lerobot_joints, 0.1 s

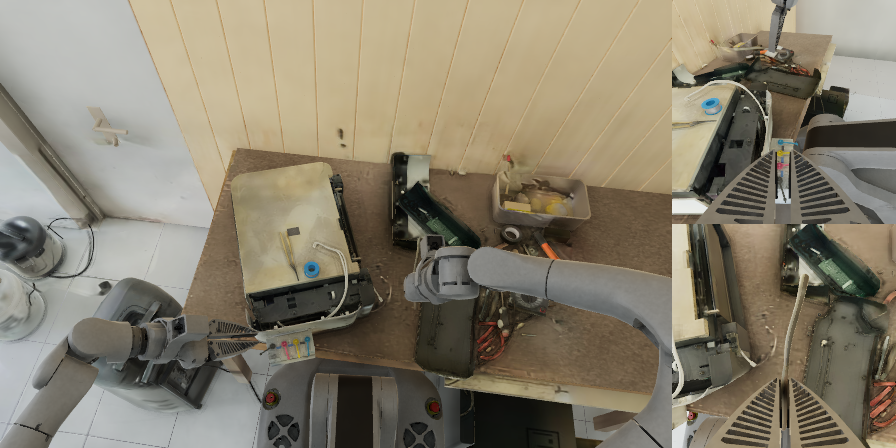R joints 59 -43 -139 -123 166 -15 -49, 479 -123 211, 27 6 -96, 6 -100 -4, 7. L joints 141 69 -59 -119 -42 8 -62, 337 243 229, 25 -74 -62, -96 -28 -4, 14. Camera 40 49 1277, 50 2 -87, 6 -100 1
{"right_j1.pos": 58.9, "right_j2.pos": -43.1, "right_j3.pos": -138.9, "right_j4.pos": -122.9, "right_j5.pos": 165.7, "right_j6.pos": -14.7, "right_j7.pos": -49.4, "right_grip.pos": 6, "left_j1.pos": 140.9, "left_j2.pos": 69.1, "left_j3.pos": -58.9, "left_j4.pos": -119.1, "left_j5.pos": -42.4, "left_j6.pos": 8.3, "left_j7.pos": -62.2, "left_grip.pos": 11}

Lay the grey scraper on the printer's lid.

{"right_j1.pos": 57.2, "right_j2.pos": -39.1, "right_j3.pos": -136.0, "right_j4.pos": -121.3, "right_j5.pos": 167.6, "right_j6.pos": -13.7, "right_j7.pos": -49.3, "right_grip.pos": 0, "left_j1.pos": 140.9, "left_j2.pos": 69.1, "left_j3.pos": -58.9, "left_j4.pos": -119.1, "left_j5.pos": -42.4, "left_j6.pos": 8.3, "left_j7.pos": -62.2, "left_grip.pos": 12}
